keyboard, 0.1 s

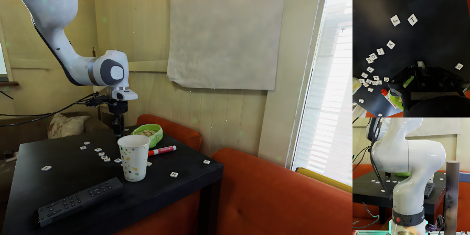R -230 288 704, 0 100 -3, -13 3 99, 20. Camera 301, 1 26 97, 100 -4 0

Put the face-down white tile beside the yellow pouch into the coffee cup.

> r9 s1 x20
